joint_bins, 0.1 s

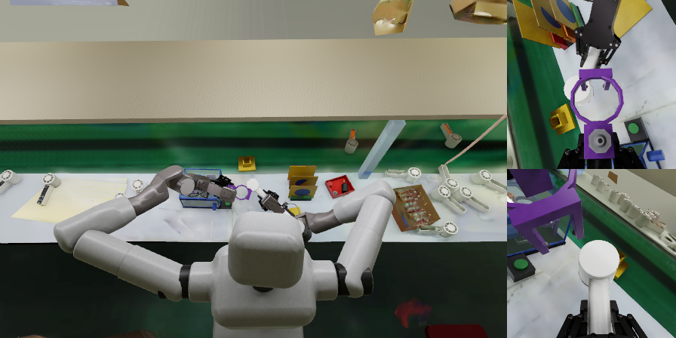R joints 88 33 -144 -117 62 -15 -58, 417 -22 99, 77 53 -35, 63 -70 34, 26. L joints 56 115 -47 -121 -29 6 -35, 396 117 207, 28 -56 -78, -80 32 -51, 30. Camera -139 25 1234, 52 -1 -85, -1 -100 0

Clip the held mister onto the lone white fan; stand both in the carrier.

127 137 129 128 111 134 139 0 132 127 122 127 130 130 125 0
